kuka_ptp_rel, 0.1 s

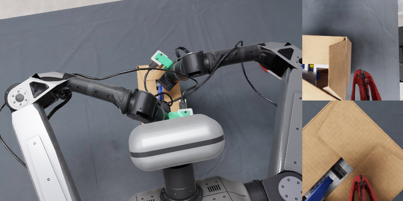R joints 40 148 -59 -24 -76 54, 454 -81 213, 33 24 -91, 62 -79 2, 0. L joints -53 166 -47 0 64 -25, 260 -44 278, -4 -38 -93, -99 11 0, 0. Camera -26 80 1287, 36 -8 -93, -22 -98 0

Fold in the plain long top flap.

R: PTP_REL {A1 0.07, A2 -0.08, A3 0.05, A4 0.06, A5 0.00, A6 -0.03}
L: PTP_REL {A1 -0.15, A2 0.16, A3 0.10, A4 0.07, A5 0.39, A6 -0.29}
